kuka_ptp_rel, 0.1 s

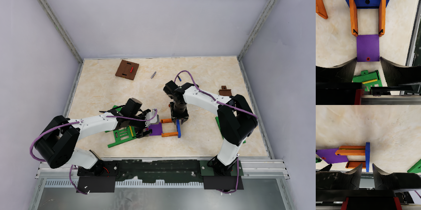R joints 38 103 71 -55 1 34, 231 -106 59, 3 2 -100, 6 -100 -2, 32. L joints -40 86 39 -11 27 38, 204 59 35, 6 -66 -75, -100 -9 -1, 77. Camera -108 -19 862, 48 3 -88, 0 -100 -3

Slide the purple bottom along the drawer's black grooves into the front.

R: PTP_REL {A1 -0.08, A2 -0.14, A3 -0.08, A4 0.07, A5 0.00, A6 -0.14}
R: GRIP(32.9)
L: GRIP(65.3)
